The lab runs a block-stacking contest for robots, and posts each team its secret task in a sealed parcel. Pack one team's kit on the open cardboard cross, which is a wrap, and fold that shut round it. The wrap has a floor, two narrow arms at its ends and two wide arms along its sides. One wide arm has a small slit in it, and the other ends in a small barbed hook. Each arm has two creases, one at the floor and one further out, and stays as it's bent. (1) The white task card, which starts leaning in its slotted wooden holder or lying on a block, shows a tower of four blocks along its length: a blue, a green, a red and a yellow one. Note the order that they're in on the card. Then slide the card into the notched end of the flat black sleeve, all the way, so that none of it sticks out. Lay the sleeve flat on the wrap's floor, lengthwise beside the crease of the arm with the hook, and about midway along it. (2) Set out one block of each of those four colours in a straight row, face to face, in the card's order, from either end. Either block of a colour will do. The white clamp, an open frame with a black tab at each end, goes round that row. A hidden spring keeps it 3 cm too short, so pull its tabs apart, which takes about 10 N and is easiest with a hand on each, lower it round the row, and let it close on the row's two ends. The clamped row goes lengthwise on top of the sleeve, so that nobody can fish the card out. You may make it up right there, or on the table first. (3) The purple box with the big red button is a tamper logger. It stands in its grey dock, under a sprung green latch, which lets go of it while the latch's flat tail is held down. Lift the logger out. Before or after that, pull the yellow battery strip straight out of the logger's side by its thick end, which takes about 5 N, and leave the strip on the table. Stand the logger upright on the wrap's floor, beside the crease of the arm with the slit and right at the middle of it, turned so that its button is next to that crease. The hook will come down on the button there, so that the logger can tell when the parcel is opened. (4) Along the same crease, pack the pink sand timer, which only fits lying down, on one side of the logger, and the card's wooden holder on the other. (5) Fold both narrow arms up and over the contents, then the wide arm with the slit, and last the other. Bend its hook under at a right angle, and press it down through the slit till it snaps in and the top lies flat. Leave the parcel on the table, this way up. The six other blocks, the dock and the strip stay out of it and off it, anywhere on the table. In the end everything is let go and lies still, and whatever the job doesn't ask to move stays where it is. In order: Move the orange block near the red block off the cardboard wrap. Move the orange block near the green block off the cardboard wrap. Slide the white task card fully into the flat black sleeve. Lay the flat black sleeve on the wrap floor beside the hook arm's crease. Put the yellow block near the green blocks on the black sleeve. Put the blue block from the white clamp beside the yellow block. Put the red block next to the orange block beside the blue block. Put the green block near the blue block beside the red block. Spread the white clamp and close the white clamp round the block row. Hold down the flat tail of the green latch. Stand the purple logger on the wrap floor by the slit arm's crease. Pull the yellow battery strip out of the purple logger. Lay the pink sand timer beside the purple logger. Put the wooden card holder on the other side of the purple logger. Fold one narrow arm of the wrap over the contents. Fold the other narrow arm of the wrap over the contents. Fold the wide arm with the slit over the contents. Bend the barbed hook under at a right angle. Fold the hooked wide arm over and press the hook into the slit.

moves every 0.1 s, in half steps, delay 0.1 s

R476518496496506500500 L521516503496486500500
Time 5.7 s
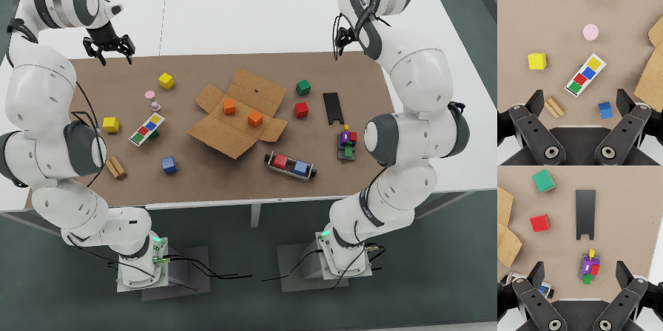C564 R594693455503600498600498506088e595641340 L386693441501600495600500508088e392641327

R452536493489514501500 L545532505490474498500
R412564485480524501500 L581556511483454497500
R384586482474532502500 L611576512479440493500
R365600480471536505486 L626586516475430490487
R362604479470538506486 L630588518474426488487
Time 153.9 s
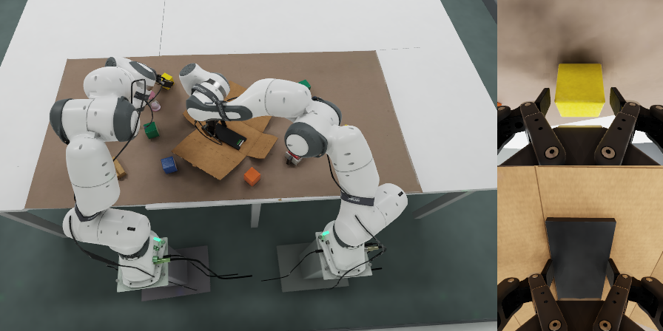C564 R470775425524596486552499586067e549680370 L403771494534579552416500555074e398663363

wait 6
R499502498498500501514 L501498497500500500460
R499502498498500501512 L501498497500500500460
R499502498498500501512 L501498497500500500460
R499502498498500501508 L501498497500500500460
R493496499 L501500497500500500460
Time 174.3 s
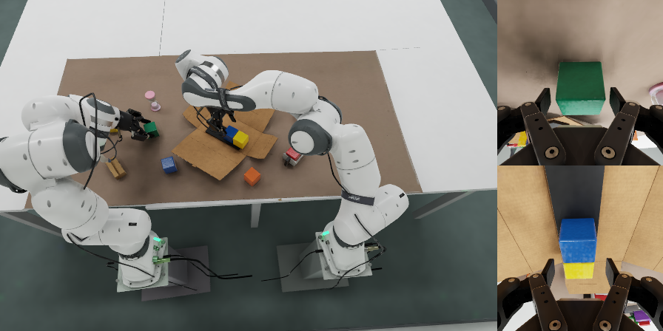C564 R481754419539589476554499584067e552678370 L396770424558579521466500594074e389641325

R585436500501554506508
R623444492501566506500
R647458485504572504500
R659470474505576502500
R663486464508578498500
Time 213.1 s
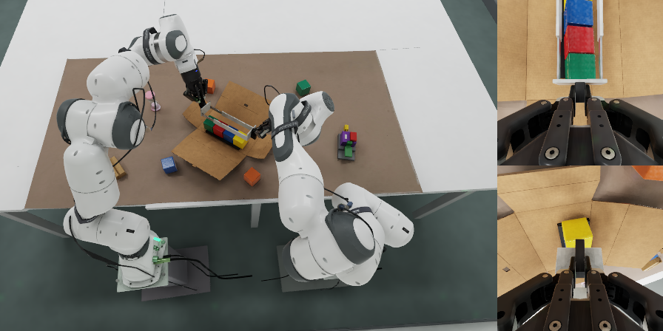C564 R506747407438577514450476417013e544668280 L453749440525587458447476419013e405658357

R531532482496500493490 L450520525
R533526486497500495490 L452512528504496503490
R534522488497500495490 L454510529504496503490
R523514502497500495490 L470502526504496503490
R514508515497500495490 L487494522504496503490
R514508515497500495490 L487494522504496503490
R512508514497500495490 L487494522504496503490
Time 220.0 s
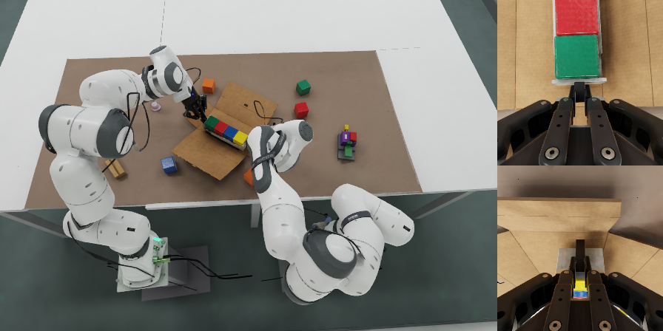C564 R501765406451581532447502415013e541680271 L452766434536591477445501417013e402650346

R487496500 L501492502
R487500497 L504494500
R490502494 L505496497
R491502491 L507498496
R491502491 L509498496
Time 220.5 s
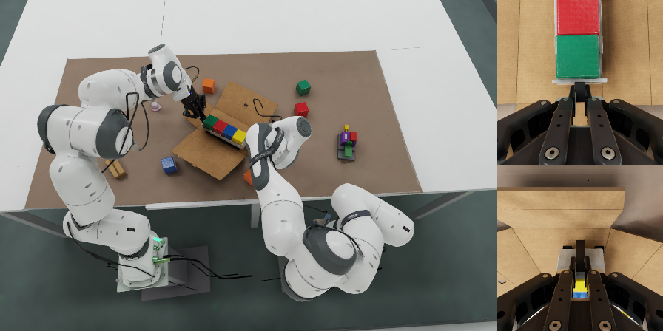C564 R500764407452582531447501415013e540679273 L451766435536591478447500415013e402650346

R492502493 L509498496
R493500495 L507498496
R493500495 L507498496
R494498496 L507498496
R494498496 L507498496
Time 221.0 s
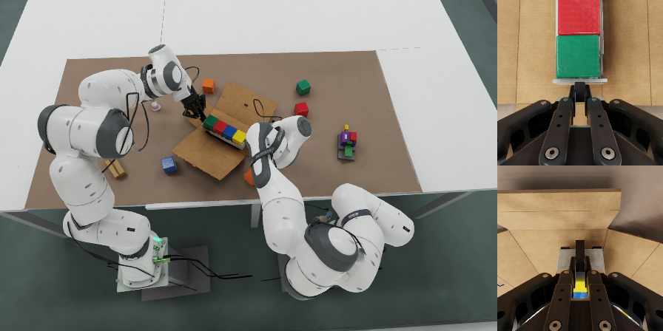C564 R500765406451582530447499415013e541677274 L452766435536591478448500415013e402650346

R494498496 L507498496
R494498496 L507498496
R494498496 L507498496
R494498496 L507498496
R495498498 L508498498
R496498500 L508500498
L508500498
L508500498
L508500498
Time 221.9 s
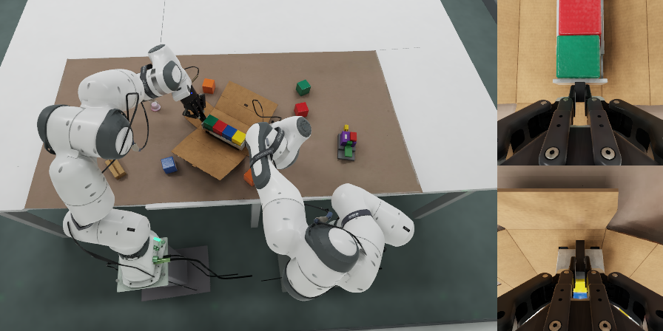C564 R500765406451582530448500415013e541677273 L451765435536591478448500415013e402650346

L508500498
L508500498
L508500498
L508500498
L508500498
R497506504 L504508500
R497514504 L501516502
R503514501 L496518504
R506514499 L491518509
R508506503 L491516509
R506502504 L491512509
R507502505502504504538 L491510509500500500538
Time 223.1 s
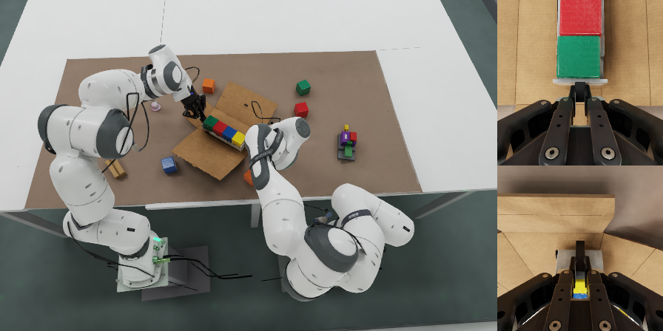C564 R499766405452583529449500414013e541677273 L452766435536591478447500415013e402650346

R507502505502504504538 L491510509500500500538
R507502505502504504538 L491510509500500500538
R510502506502504504528 L487512511500500500528
R512502510502506504516 L486512512500498500516
R514502511501506502500 L485512510
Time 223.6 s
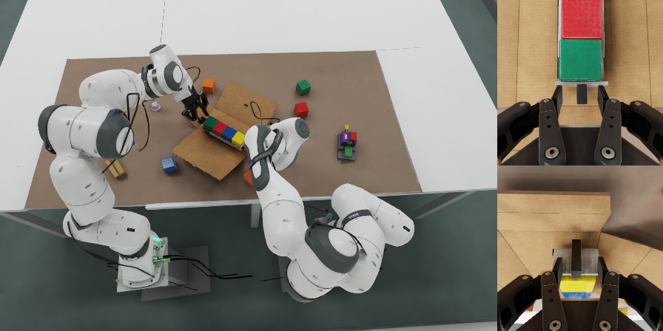C564 R499766404451582529449500414049e541677273 L452766435536591478447500415049e402650346

R516504510 L485512510
R515504508 L489512510
R512504505 L493510508
R506504504 L496508506
L501504506
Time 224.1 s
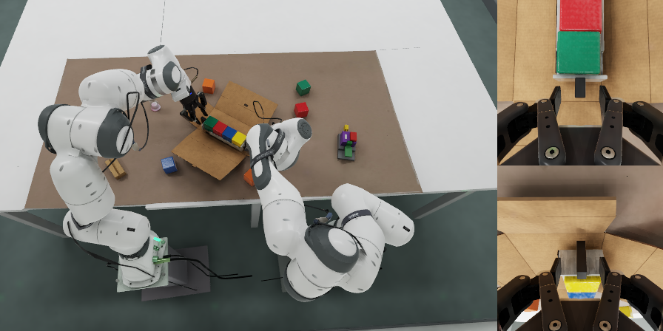C564 R500766405451582530447499415051e541677273 L450767435536591477448499415050e402650347

L503500505
L504498503
L504498503
hold
R505478497 L497478504
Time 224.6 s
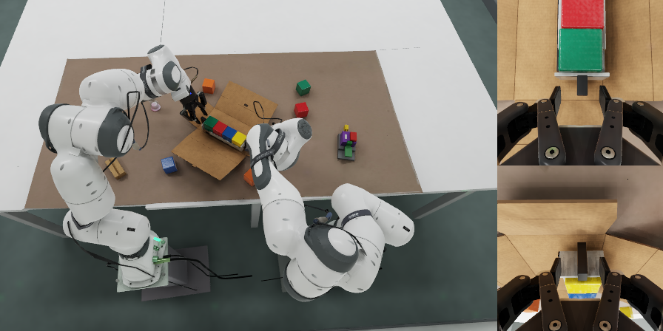C564 R500766405451582530447499415051e541677273 L450767436536591478447500415050e402651347

R513456494 L491456504
R526420489 L486422507
R541396480 L481394503
R567392496495510494530 L522400485495494498500
R588400515490518489530 L560418468495488498500
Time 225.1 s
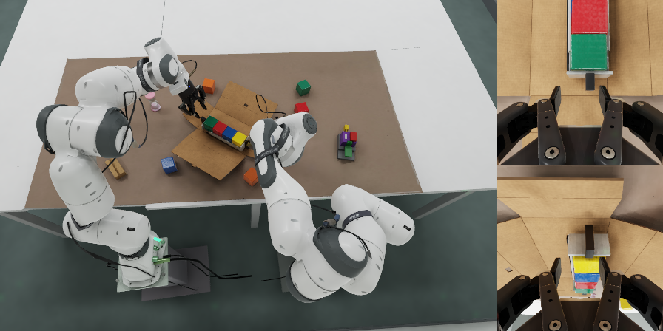C564 R503755407450581532447501415051e544675272 L450759439538590479447502415050e401650346

R609412544487528487529e507480514 L613452448491480496500
R622420567483534484517e486478540 L649476435489476492500
R631428575483538484506 L665492432489474492460
R633434579481540485500 L667502431491472491460
R640446571479542484500 L663502432494470492460
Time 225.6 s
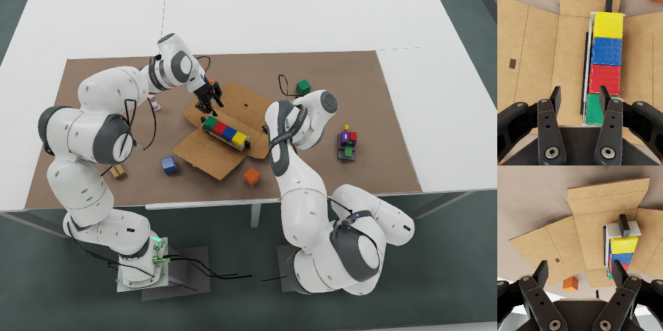C564 R523738417461585536434502425081e546671274 L473750433544587480456501410043e404648342

R647454559477542485500 L659502434494470492464
R657468542475546486500e486466576 L656502436494468492480
R664478533473548487500e493462575 L657504438493470490490
R669490521472548489500 L658506441493470490500
R671496516471548490500 L659508443493470490500
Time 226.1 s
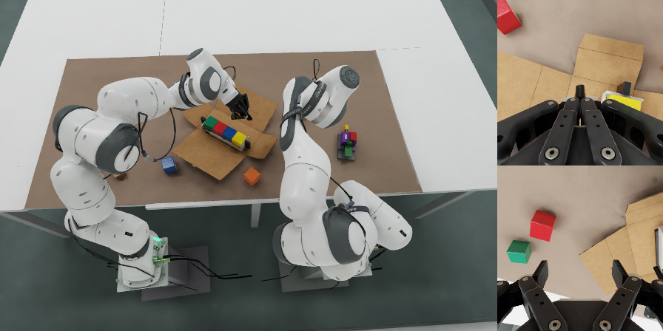C564 R552732428480591536416503446081e539669287 L506749423553583485471502404000e411648340

R673498512470550493500 L661510447493470490500
R675496511469550495500 L665506449492470488500
R674496500470550497500e528442602 L669504454494470487500
R672494491468548498500e538438599 L673502457494470487500
R666494471470548502500 L675502458496472487500
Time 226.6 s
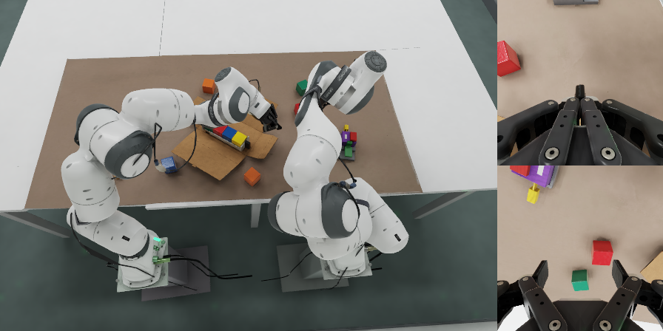C564 R585732430496596527404503474081e537665302 L536750413561579493487502401000e420652341

R662494457470546503500 L677504457496472487500
R661496438470544503500 L678504458496472487500
R659496425472544503500 L679506460496472488500
R640496426475540504500 L678506463499474489500
R620494431477534503500e550460542 L679506465501474488500
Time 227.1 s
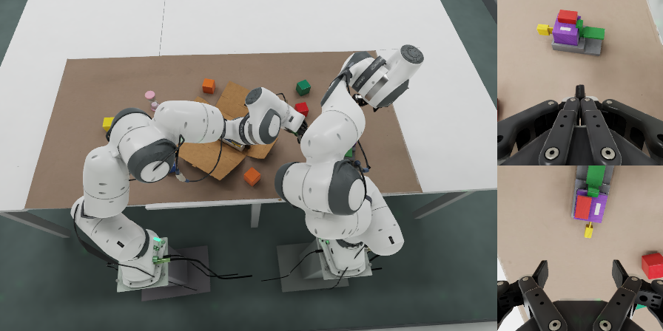C564 R615732422501599514400501500081e541659316 L567749403568573502504500400000e434661342

R577496453481524503500e544464525 L682506466504474489500
R541496471486514503500 L683508465504474489500
R516496483488508504500 L666514469504478489500
R509494487489506501500 L646520474506480490500
R509494487491506500500 L599516489505486493500
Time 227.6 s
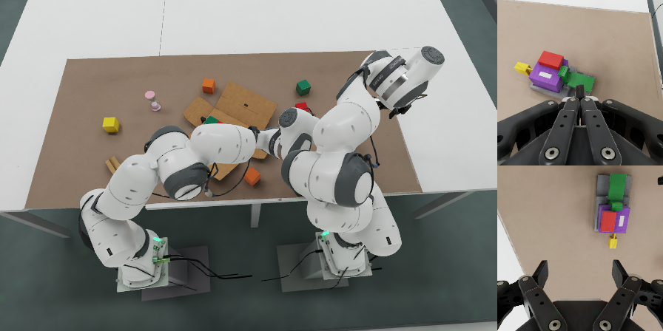C564 R626732416501600509401500511081e545656321 L597751394571569512519498402000e453675337

R511496486491504500500 L559508502506492495500
R510496488492504502500 L531496509505496497500
R505498493495502503500 L514488511
L508486507
L506488499
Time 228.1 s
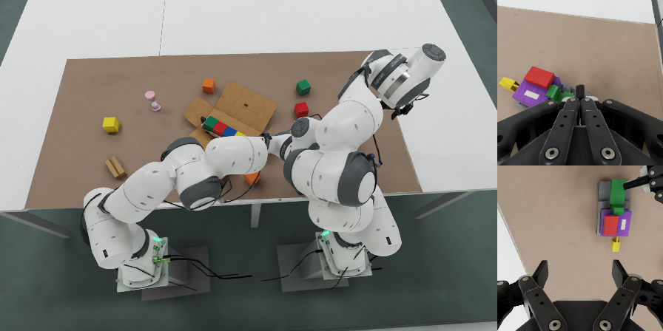C564 R627731415501600505401500514081e546655321 L606754394572567516523499403000e461685335

L504494496
L504500494
L503502492
L502502495
hold
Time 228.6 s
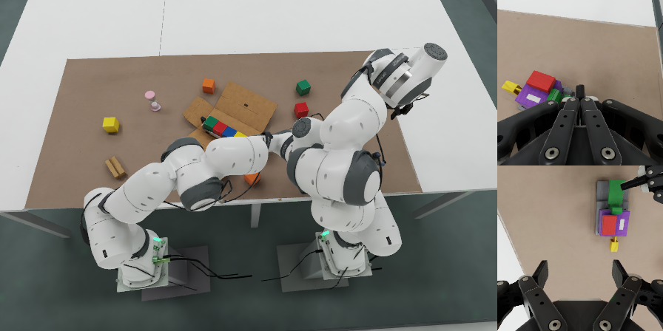C564 R627731415499600505401499513081e548654321 L607753394572567518523500403000e461685334

R503500496
R504500496
R503500496
R503500496
R503500496
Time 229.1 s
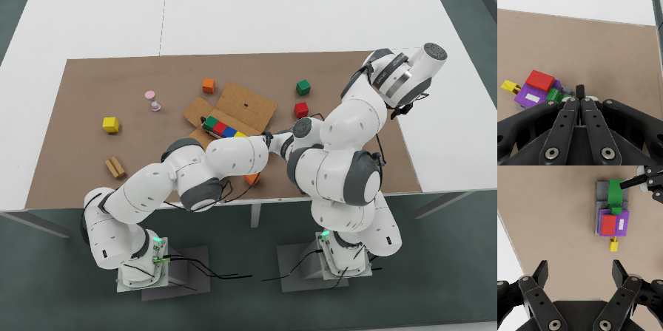C564 R627731415499600505401499513081e548654320 L607753394572567517523500403000e461686334

R481520494 L500528500
R460538491 L500556500
R426568485 L500570500
R401592485 L503572501
R399606485504500496500 L506556504
R410610485506502495500 L507542505502500495500
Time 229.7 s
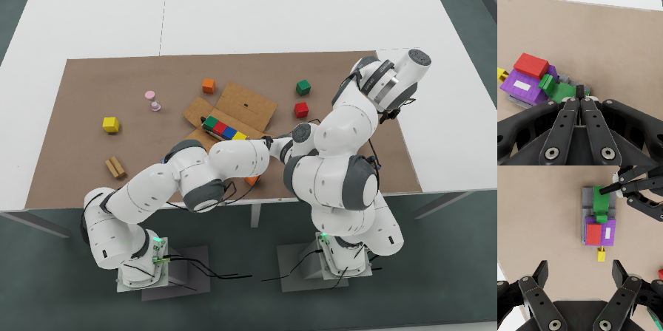C564 R616739414498600502401498512081e546656317 L606763393570569517524500403000e462689335

R445604489506502495500 L505534506504500494500
R475600495507504496500e489510496 L504534507504500494500
R496588500506504499500e504496516 L501528506
R500582504506504504500 L499522507
R496572509505502506500 L499516507
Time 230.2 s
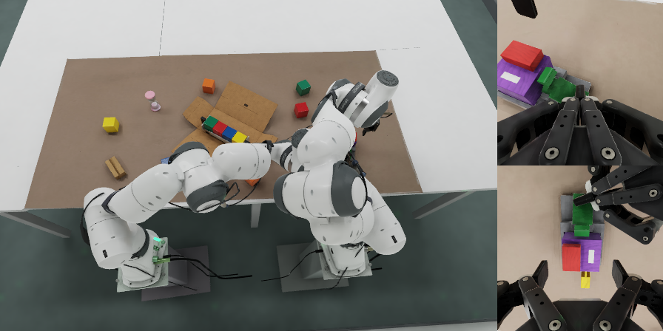C564 R608757411504600503401504512081e541660312 L607768393571568518525499403000e464693335

R493566513504502509500 L497516508
R494548514503502510500 L497516508
R494534514504500512500 L497516508
R492522515505500511500 L496516506
R490516516507500510500 L496514506
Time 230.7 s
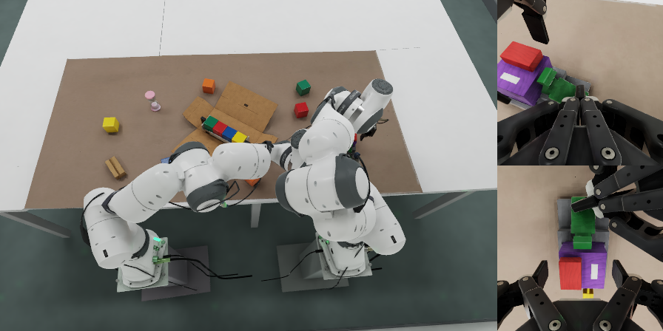C564 R609764410504600503401504513081e542659315 L607768393572567518524500403000e464694336

R489514514506498508500 L496514504
R491512513505498506500 L495514503
R494512510503498505500 L495516503
R498510505 L495514503
R499506503 L495514503
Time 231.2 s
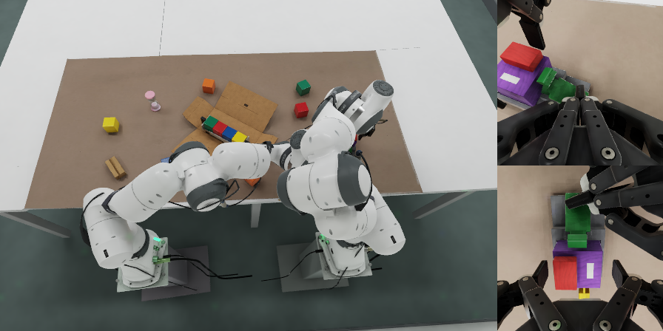C564 R607766412502600505401501513081e543658316 L607768393573566518524500403000e464694336

L495514503
L495514503
L495514503
R499496503 L495514503
R499496503 L495514503
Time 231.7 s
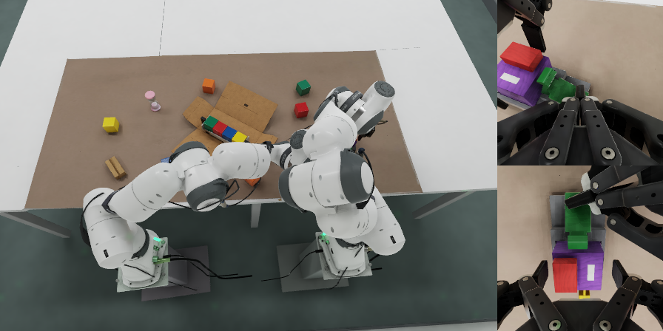C564 R608767412500600505401500513081e544657317 L607768393573566518524500403000e464694336

R499496503 L495514503
R499496503 L495514503
R498496501 L495514503
L495514503
L495514503
L495514503
L495514503
R499498498500500500460 L495514503
R499498498500500500460 L495514503
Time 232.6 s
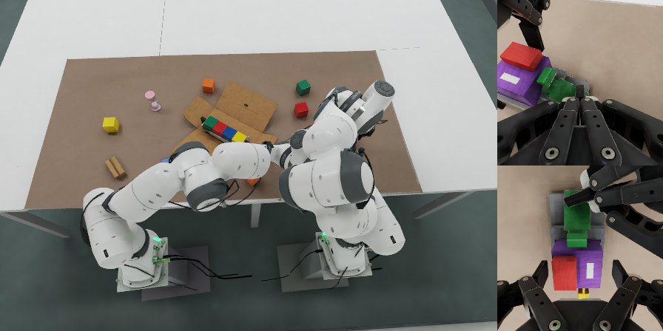C564 R607766413500600505401500512081e544657317 L607768393573566518524500403000e464694336

R499498498500500500460 L495514503
R499498498500500500460 L495514503
R498500496500500500460 L495514503
R498500496500500500460 L495514503
R498500496500500500460 L495514503
